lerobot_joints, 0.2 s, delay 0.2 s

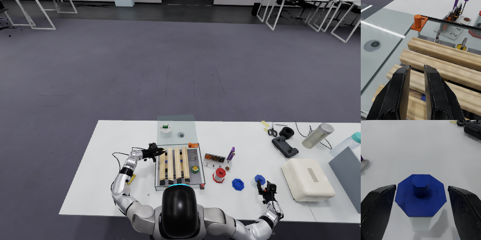R joints 27 -63 -20 41 66 -6 43, 204 -490 99, 93 -15 -33, -17 -99 -1, 50. L joints -55 55 -45 24 -55 15 -53, 383 87 162, 37 -85 -38, -91 -41 1, 13. Camera -108 13 1027, 65 -3 -76, -3 -100 2
{"right_j1.pos": 27.4, "right_j2.pos": -63.0, "right_j3.pos": -19.7, "right_j4.pos": 41.3, "right_j5.pos": 65.7, "right_j6.pos": -5.9, "right_j7.pos": 42.6, "right_grip.pos": 58, "left_j1.pos": -54.5, "left_j2.pos": 54.9, "left_j3.pos": -45.5, "left_j4.pos": 23.8, "left_j5.pos": -54.5, "left_j6.pos": 14.7, "left_j7.pos": -52.6, "left_grip.pos": 15}

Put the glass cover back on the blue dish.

{"right_j1.pos": 20.0, "right_j2.pos": -62.9, "right_j3.pos": -15.5, "right_j4.pos": 47.1, "right_j5.pos": 62.4, "right_j6.pos": -6.5, "right_j7.pos": 43.3, "right_grip.pos": 59, "left_j1.pos": -54.5, "left_j2.pos": 54.9, "left_j3.pos": -45.5, "left_j4.pos": 23.8, "left_j5.pos": -54.5, "left_j6.pos": 14.7, "left_j7.pos": -52.6, "left_grip.pos": 14}
